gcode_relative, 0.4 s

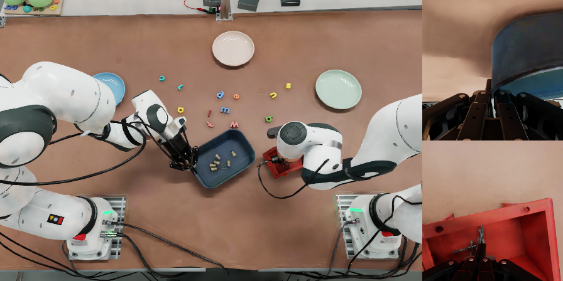R 206 -233 35, 4 -22 -98, 15 -96 22, 2. L 163 140 59, -60 -46 -66, 49 -86 14, 5. Camera -50 57 1034, 33 1 -94, -1 -100 -2

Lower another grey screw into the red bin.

T1 G91 G1 X0.5 Y0.1 Z-0.2 A0.0 B0.0 C0.0 S0.0
T2 G91 G1 X0.0 Y0.0 Z0.0 A0.0 B0.0 C0.0 S0.1
